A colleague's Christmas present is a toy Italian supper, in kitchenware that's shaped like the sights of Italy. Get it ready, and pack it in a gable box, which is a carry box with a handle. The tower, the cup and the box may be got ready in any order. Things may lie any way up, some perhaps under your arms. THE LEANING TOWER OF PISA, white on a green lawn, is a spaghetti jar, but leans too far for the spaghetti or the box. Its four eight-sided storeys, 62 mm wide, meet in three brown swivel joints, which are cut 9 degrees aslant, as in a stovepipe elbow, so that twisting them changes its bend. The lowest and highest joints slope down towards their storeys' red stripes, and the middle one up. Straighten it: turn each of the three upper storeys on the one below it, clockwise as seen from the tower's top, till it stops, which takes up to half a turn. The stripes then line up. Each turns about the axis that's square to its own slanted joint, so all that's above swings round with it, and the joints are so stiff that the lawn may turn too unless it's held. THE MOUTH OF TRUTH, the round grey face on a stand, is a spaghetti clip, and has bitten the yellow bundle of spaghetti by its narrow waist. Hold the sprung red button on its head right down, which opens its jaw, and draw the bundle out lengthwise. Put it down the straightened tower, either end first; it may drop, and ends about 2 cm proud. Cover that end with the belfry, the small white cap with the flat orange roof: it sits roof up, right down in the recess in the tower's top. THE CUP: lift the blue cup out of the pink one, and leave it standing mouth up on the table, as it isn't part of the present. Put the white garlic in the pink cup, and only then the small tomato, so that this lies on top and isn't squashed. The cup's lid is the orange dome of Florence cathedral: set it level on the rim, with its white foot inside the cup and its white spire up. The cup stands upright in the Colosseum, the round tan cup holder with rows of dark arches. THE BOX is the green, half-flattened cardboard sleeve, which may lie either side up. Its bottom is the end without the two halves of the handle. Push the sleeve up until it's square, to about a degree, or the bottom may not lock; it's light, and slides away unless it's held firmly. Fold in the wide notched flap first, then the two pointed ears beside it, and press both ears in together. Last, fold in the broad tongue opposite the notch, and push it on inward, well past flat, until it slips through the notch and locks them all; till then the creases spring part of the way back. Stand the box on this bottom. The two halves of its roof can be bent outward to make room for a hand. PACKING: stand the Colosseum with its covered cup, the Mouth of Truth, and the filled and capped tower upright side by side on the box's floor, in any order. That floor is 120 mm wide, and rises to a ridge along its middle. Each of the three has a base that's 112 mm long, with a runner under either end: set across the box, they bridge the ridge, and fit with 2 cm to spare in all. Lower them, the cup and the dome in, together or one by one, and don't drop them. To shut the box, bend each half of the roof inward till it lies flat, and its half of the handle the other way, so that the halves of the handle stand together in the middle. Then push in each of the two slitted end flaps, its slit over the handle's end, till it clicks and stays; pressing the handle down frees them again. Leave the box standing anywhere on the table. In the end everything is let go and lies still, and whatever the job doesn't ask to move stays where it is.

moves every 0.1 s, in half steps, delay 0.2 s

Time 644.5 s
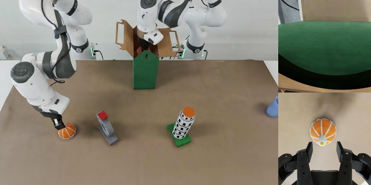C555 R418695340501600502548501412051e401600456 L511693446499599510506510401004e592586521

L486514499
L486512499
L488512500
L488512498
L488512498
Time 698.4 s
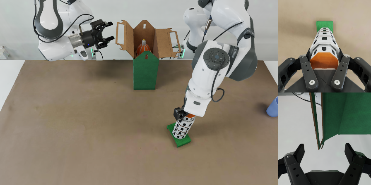C555 R473647447585499553500600501081e401583508 L556677341500600502408501460064e596611454

L472332553480548501490
L465312579474564499490
L466304601472570497490
L471308617472572497490
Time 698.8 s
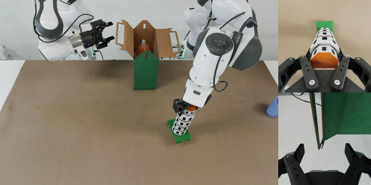C555 R473647447584499553500600501081e401583508 L552660343499600496403498475064e595607458

L475320621472572495490
L477332621472574495490
L477340617472574495490
L473344615472574495490
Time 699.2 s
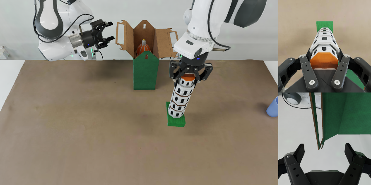C555 R473647447584499553500600501081e401583508 L545632357496599484401497511064e596596473

L469346615472574495490
L465350619474574493490
L461354623476576493490
L455364632480578491490
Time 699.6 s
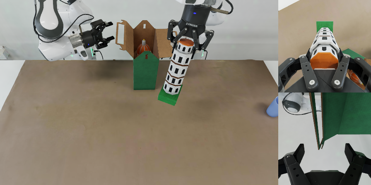C555 R473647447584499553500600501081e401583508 L540609372489596476411501546064e595589488

L449370636482580491490
L438398648488580488490
L430422657495580486490
L423458667503580482490
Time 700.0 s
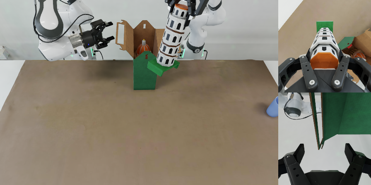C555 R473647447584499553500600501081e401583508 L534591391484596476435508576064e594587497

L419484671509578478490
L421516667511576476490
L424538661513576474490
L441562614511556478490
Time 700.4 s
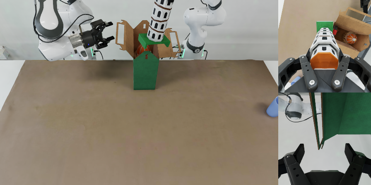C555 R473647447584499553500600501081e401583508 L523588417488599488470508595064e592586501

L457578572509538482490
L475590531507520486490
L485594513504512488490
L488574506500508492490
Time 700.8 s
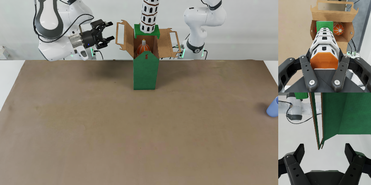C555 R473647447584499553500600501081e401583508 L515598431496600500492500600064e590586502

L490554508496506496490
L492528512494506498490
L493510514492506500490
L495500514490504502490
